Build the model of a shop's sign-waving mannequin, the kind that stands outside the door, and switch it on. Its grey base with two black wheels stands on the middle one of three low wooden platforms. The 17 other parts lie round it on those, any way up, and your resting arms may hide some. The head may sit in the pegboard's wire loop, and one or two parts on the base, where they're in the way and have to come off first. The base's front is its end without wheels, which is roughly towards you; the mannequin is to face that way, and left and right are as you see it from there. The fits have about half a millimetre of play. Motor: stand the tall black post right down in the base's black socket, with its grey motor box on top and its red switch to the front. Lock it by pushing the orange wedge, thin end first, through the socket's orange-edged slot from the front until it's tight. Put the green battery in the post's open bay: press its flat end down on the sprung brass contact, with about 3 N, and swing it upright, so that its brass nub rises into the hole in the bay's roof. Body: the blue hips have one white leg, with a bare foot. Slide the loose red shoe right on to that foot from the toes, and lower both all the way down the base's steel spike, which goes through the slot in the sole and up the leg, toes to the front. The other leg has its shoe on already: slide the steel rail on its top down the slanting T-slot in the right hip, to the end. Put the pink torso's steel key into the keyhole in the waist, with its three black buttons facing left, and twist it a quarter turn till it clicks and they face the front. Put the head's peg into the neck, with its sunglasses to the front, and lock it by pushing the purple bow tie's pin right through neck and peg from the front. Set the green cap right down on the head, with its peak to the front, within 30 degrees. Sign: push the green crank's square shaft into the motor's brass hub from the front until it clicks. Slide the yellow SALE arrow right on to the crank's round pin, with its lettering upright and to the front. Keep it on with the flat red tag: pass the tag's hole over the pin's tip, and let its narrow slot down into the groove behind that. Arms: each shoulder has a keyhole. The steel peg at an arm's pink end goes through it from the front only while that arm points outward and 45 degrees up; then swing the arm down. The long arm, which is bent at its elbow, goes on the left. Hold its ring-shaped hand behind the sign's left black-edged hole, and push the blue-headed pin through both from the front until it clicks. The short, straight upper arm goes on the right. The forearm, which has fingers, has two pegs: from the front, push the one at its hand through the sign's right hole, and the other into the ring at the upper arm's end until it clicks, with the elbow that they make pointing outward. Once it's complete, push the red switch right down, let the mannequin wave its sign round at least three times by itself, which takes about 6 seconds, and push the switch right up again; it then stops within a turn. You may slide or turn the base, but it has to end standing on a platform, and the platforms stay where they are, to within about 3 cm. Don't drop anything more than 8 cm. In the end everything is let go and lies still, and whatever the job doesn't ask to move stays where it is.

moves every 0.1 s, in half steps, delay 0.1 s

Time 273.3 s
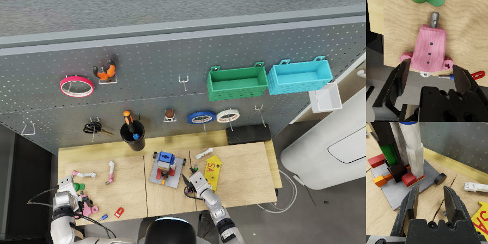C569 R502789306444542572579502561037e542750236 L398795271499600499596501527067e414724243

L489490510504496503500
L488492508504496503500
L488492506504494503500
L488492508504494500500
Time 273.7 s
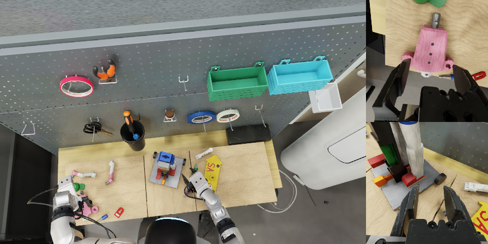C569 R502789306444542572579502561037e542750236 L399795272500600499596500526067e414724243

L488492508503494501500
L488492508504494503500
L487492505504494503500
L489492506504494503500
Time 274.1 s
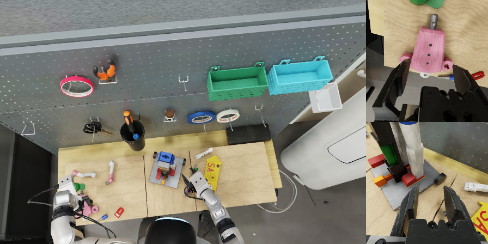C569 R502789306444542572579502561037e542750236 L399795272500600499597500526067e414724243

L490490507505494502500
L488490508505494502500
L488492508504496500500
L489490513505496502500
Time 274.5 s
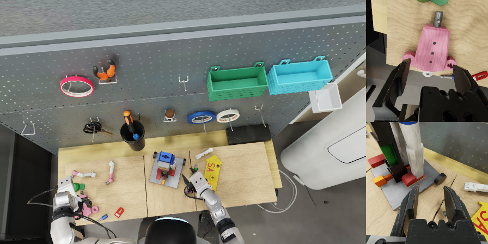C569 R502789306444542572579502561037e542750236 L399795271500600499597500526067e414725243

L488506511504494503500
L486520507504494503500
L484526508505494504500
L479522504503496505500
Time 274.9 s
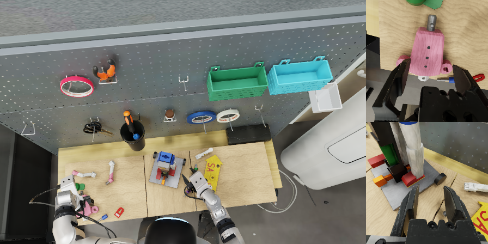C569 R502789306444542572579502561037e542750236 L399799273500600501597500526067e415726244

L488516502
L485510506
L485508506504496503500
L485510506504496503500
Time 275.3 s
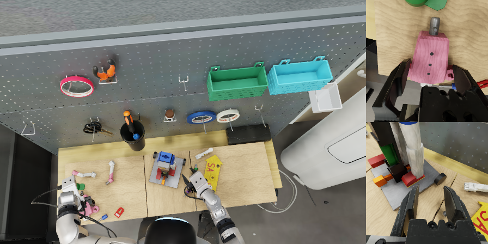C569 R502789306444542572579502561037e542750236 L399802273501600501597499525067e417729246

L484510504502494504500
L484508504502494504500
L485502501502494504500
L485498501502496504500
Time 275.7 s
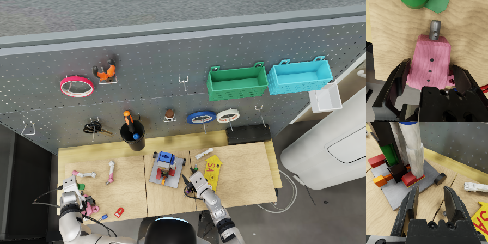C569 R502789306444542572579502561037e542750236 L399805273500600501597499526067e418730247

L487494505
L488494502
L488494502
L488494504504494503500
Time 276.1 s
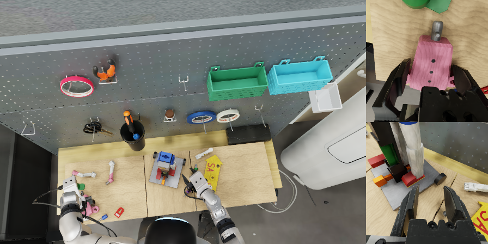C569 R502789306444542572579502561037e542750236 L399805273500600501597500526067e418730247

L488494502502494504500
L488494502501494502500
L488494504503494501500
L490494503
L488494502
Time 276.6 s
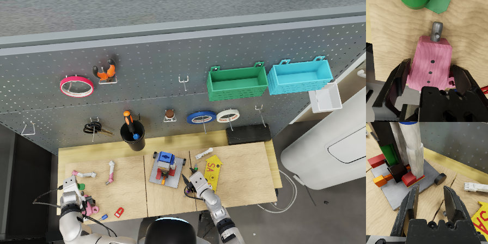C569 R502789306444542572579502561037e542750236 L399805273500600501597500526067e418730247

L488494502502494504500
L486492503502494504500
L488492504503494501500
L485490506503494501500
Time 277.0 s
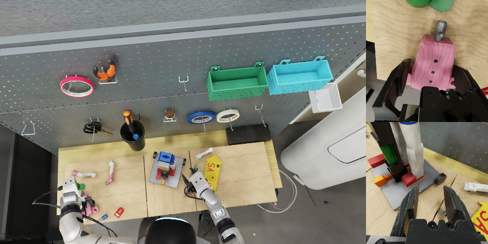C569 R502789306444542572579502561037e542750236 L398805273499600500597501526067e418730247

L480488506503494501500
L479488507
L480490501502496504500
L483490502502496504460
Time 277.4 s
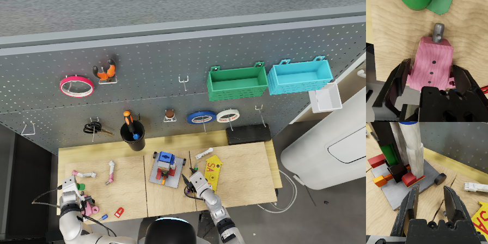C569 R502789306444542572579502561037e542750236 L398805274501600501597499526068e418730248

L484492504502496504460
L483492502502494504460
L484492504502494504460
L486492503502494504460
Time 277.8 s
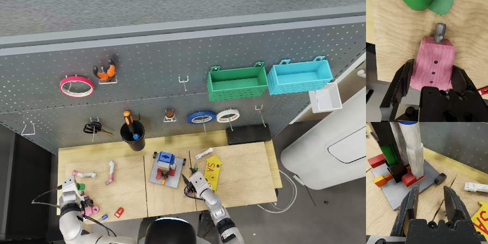C569 R502789306444542572579502561037e542750236 L398805273500600501597499526057e418730248

L490478503502494504490
L495466503504496503490
L496444505504496503490
L497428515507496501490
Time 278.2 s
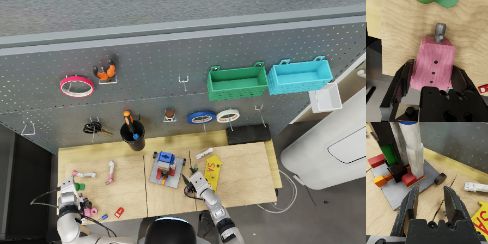C569 R502789306444542572579502561037e542750236 L397801271498600498597502526057e416728246

L495442516507494501490
L496466518506494499490
L495486516506494499490
L488488511505494502490
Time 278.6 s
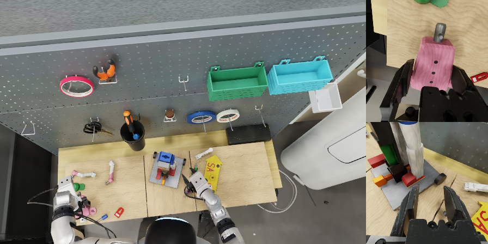C569 R502789306444542572579502561037e542750236 L398795272499600499597501526057e414725243

L488490508505494502490
L487488509505494502490
L488488511505494502490
L487488509505494502490
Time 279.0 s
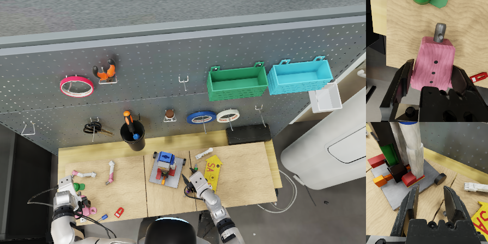C569 R502789306444542572579502561037e542750236 L398796272499600499597501526057e414725243

L487488509505494502490
L487488509505494502490
L486488512505494502490
L488488511505494502490
L485488510504494503490
L487488509504494503490
L484488508504494503490
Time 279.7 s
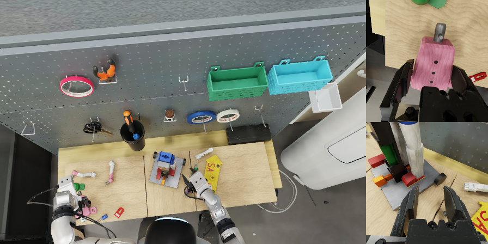C569 R502789306444542572579502561037e542750236 L399796272500600500597500525057e414725243

L487488509504494503490
L487488509504494503490
L487488509506494503490
L487490509506494503490
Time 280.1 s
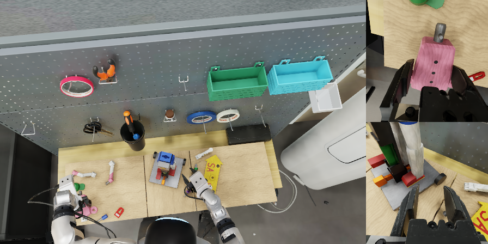C569 R502789306444542572579502561037e542750236 L399796272500600499597500526057e414724243

L485488510506494503490
L488488515507496501490
L489488514505496502490
L487488514505496502490
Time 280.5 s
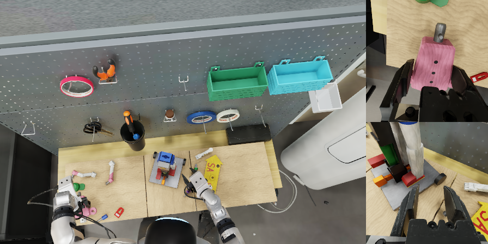C569 R502789306444542572579502561037e542750236 L399796272500600499597500526057e414725243

L485488510504494503490
L486488507504494503490
L485488510505494504490
L486488507504494503490
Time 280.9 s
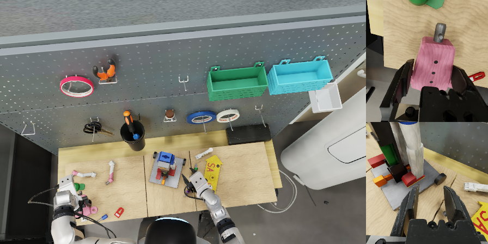C569 R502789306444542572579502561037e542750236 L399796272500600499597500525057e414725243

L484488508504494503490
L487488509505494502490
L487488509505494502490
L485488510505494504490
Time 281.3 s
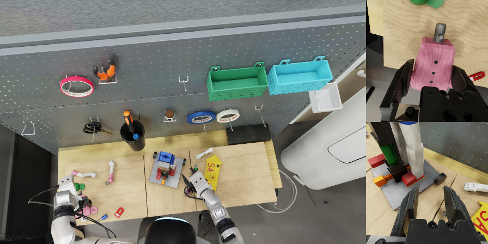C569 R502789306444542572579502561037e542750236 L399796272501600499597500526057e414725243

L483488511505494504490
L485488510505494504490
L488488511505494502490
L488488511505494502490
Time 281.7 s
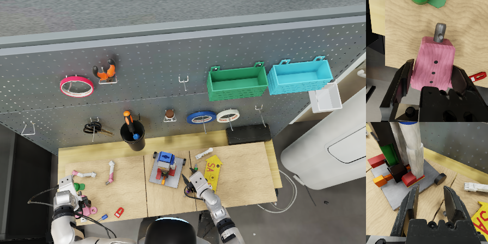C569 R502789306444542572579502561037e542750236 L399796272499600499597501526057e414725243

L487488509505494502490
L487488509505494502490
L505490509511512503490
L525492509515532508490
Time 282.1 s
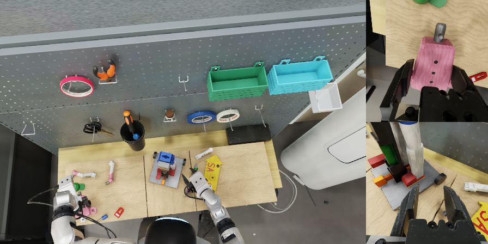C569 R502789306444542572579502561037e542750236 L399796271499600499597501524057e414724241

L544484524528552510490
L553472549540562513490
L552464561546568515490
L554462565549570515490
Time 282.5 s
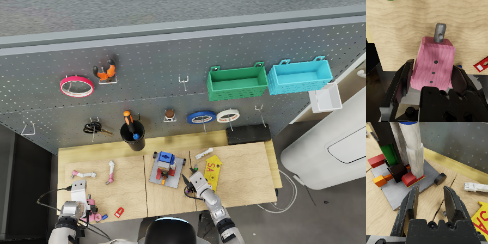C569 R502789306444542572579502561037e542750236 L409796270496599512599505490057e412720233

L550462562548572518490
L551462559548572518490
L552462561548574518490
L551464555546574519490
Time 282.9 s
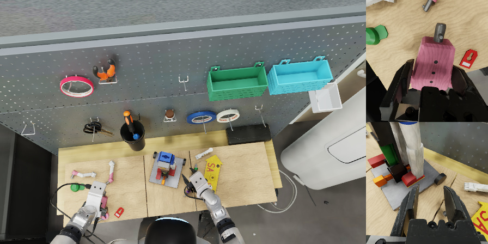C569 R502789306444542572579502561037e542750236 L419792276498593536585520452057e412716229

L553466549544574520490
L553470542541572519490
L554472540541574519490
L556474534539574518490
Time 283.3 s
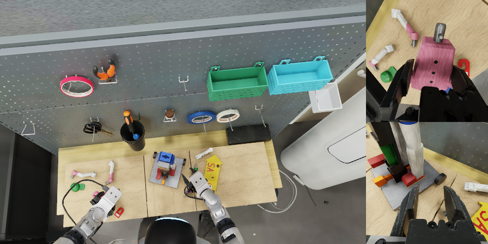C569 R502789306444542572579502561037e542750236 L429787281510583554556541428057e411714229

L557474531539574518490
L557474531540574520490
L552476527540574520490
L551478525538574521490
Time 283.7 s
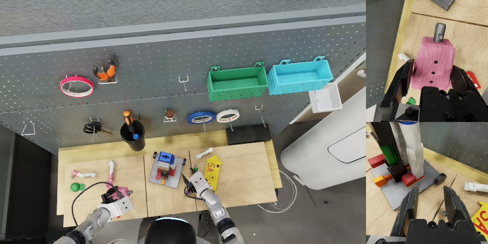C569 R502789306444542572579502561037e542750236 L441783285529572563517561423057e411715230

L552480523538574521490
L553482520538572521490
L559482505537570519490
L564480494539570518490
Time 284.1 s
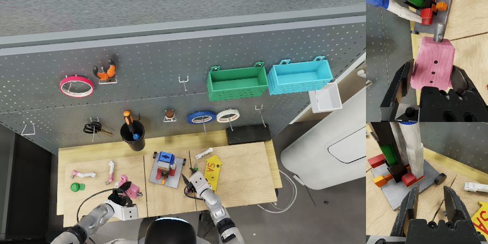C569 R502789306444542572579502561037e542750236 L452780288550562561479576439057e412717233

L570478484540570516490
L577474478541572515490
L581474474542572512490
L581474474543570514490
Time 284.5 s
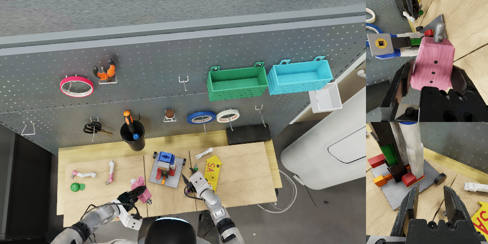C569 R502789306444542572579502561037e542750236 L466776284569554548453584472057e412720235

L581476474542570512490
L578476473541570515490
L576480472541570515490
L575480470540570516490
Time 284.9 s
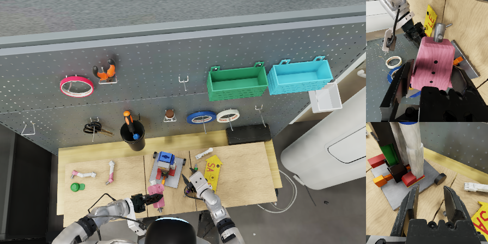C569 R502789306444542572579502561037e542750236 L481772278583549527446582517057e414724240

L561486478533556512490
L546490481525544509490
L520498492513522507490
L507498501506508503490
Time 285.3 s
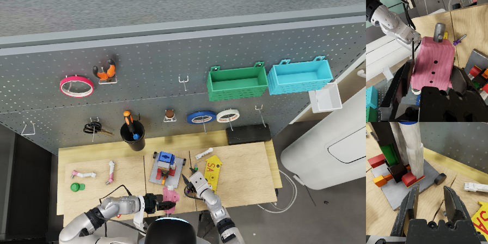C569 R502789306444542572579502561037e542750236 L490770274586551509451575545057e416728245

L497498508
L497494513
L498494514
L498494514
L498496514
L498494514
L498494514
L498494514
L498494514
L498494514
L498494514
R496486488485492510500 L498494514
R493470477472486519500 L497494513
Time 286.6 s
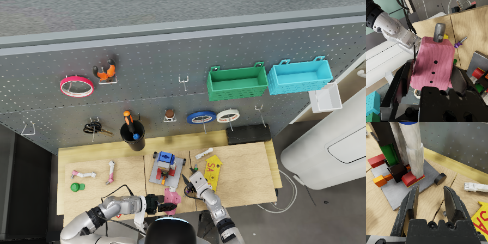C569 R502789306443543570579503562037e544750236 L490770273585551509451574545057e417729246

R486450464455480530500 L498496510
R480440456445478537500 L498498505
R477434451440474540500 L500498504
R477430451439474543500 L500498504
